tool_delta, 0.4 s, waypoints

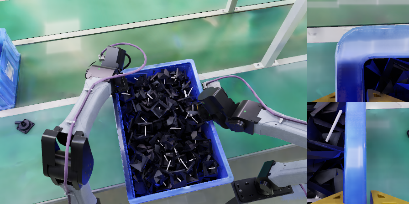R 191 739 463, -15 69 71, 98 0 21, 13. L -146 724 537, -11 84 52, 98 0 21, 13. Camera 909, 0 84 54, 100 0 0

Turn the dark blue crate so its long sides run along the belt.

R549468521512507495487 L515459507507505487487
